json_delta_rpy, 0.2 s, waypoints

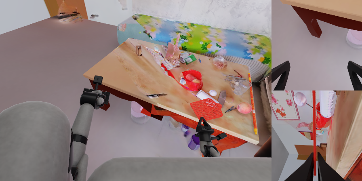R 492 -331 41, 98 -14 12, 12 -1 -99, 6. L 587 276 134, 72 12 -69, -3 -98 -20, 89. Base. Camera 64 60 715, 70 0 -72, 0 -100 1

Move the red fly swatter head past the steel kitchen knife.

{"right": {"position": {"x": 11.7, "y": 29.0, "z": -2.5}, "rotation": {"roll": 0.1, "pitch": 0.4, "yaw": 1.8}, "grip": 0.00}, "left": {"position": {"x": 0.0, "y": -0.2, "z": 0.0}, "rotation": {"roll": -0.1, "pitch": 0.0, "yaw": 0.0}}}
